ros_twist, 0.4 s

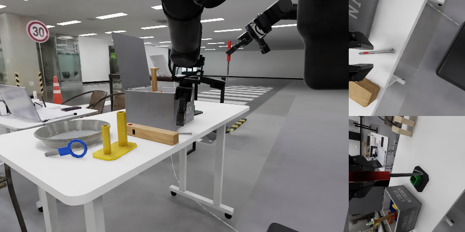R 403 -245 320, 62 45 -64, -58 82 1, 18. L 364 241 57, 11 5 -99, -46 89 -1, 27. Camera -48 826 240, 59 -78 -23, -80 -60 0

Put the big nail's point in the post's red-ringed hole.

right_twist: {linear: {x: 0.000, y: 0.000, z: 0.000}, angular: {x: 0.00, y: 0.00, z: 0.00}}
right_gripper: {position: 0.004}
left_twist: {linear: {x: -0.007, y: -0.022, z: -0.011}, angular: {x: -0.02, y: 0.04, z: 0.10}}
left_gripper: {position: 0.026}
